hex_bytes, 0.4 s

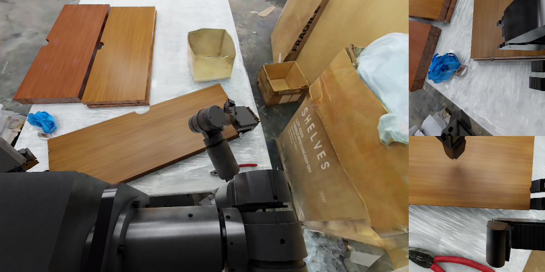R 149 686 397, -31 95 8, -94 -32 10, 124, tips -60 -29 152, -102 -169 146, -80 -192 142, -6 -90 64. L -706 648 217, -49 66 56, 67 70 -25, 123, tips -61 50 146, -93 189 127, -71 214 122, -11 105 33. Camera 758, 2 90 44, 100 -2 0

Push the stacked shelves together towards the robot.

8C37697E47E082D86F0008008008008008008008008008008008008007B085F7BC80080080009F800800800800800800800800800800800800
